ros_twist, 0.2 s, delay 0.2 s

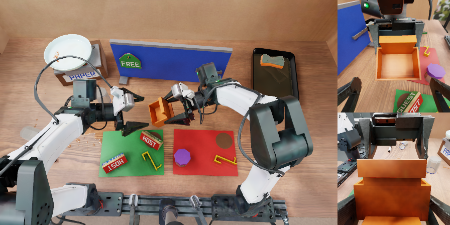R 281 8 155, -21 94 -27, 98 22 -2, 76. L 269 86 174, 21 -92 -33, -98 -22 0, 95. Camera -47 1 799, 45 0 -89, 1 -100 1

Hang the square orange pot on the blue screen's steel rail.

right_twist: {linear: {x: 0.000, y: 0.000, z: 0.000}, angular: {x: 0.00, y: 0.00, z: 0.00}}
right_gripper: {position: 0.035}
left_twist: {linear: {x: 0.002, y: -0.001, z: 0.000}, angular: {x: 0.00, y: 0.00, z: 0.00}}
left_gripper: {position: 0.095}
